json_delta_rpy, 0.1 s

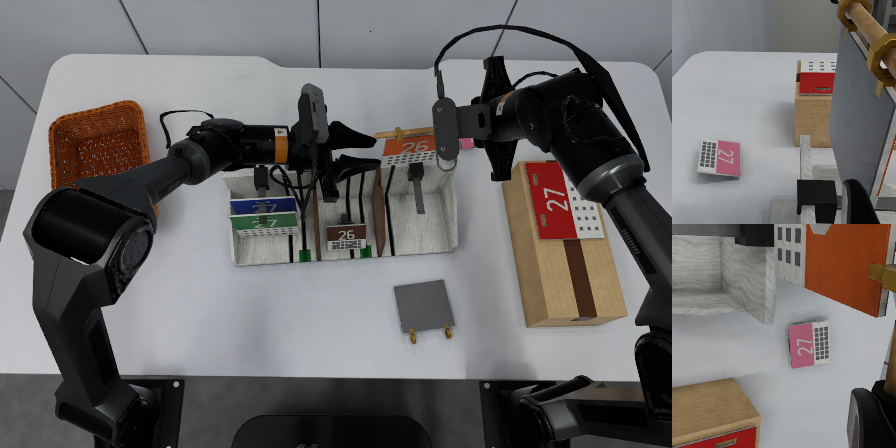R 387 -207 285, 49 6 -87, 86 12 49, 16. L 368 -53 233, 12 -96 -25, -99 -13 0, 32. Camera -5 3 877, 37 -1 -93, 0 -100 1

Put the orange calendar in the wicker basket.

{"right": {"grip": 0.00}, "left": {"position": {"x": 0.3, "y": -3.1, "z": -1.3}, "rotation": {"roll": 0.0, "pitch": -0.1, "yaw": 0.3}, "grip": 0.33}}
